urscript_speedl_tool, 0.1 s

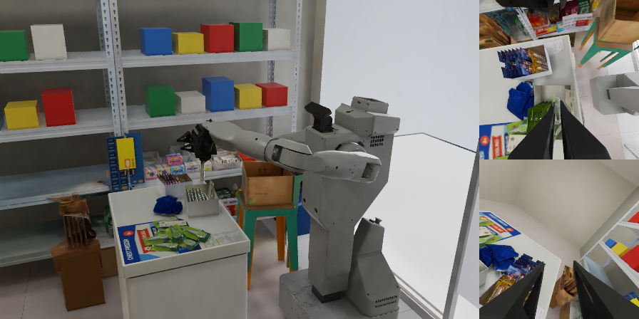R -295 654 2019, -83 3 -56, -49 -52 69, 49. L -173 689 1862, -18 86 47, 97 7 25, 8. Base. Camera 904, 0 34 94, 100 0 0

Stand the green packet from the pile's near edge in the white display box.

speedl(in_tool([-0.008, 0.024, -0.008, -0.03, -0.01, -0.02]), a=5) # right
rq_move(115) # right
speedl(in_tool([0.000, 0.000, 0.000, 0.00, 0.00, 0.00]), a=5) # left
rq_move(255) # left
set_base([0.000, 0.000, 0.00])
